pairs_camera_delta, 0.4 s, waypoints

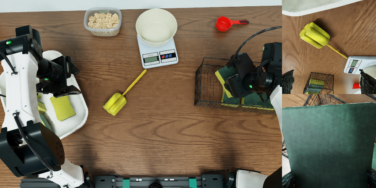R 310 -40 794, -18 -6 98, 90 -42 14, 56. L -212 -39 776, 43 23 87, -17 -93 33, 65. Camera 915, -4 -34 -94

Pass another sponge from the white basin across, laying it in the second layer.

R: position x=+121 y=-12 z=-34 rotation rx=-4.9 ry=+13.0 rz=+31.3 grip=-4 | L: position x=-144 y=+29 z=+29 rotation rx=-11.9 ry=-31.2 rz=-3.5 grip=-1
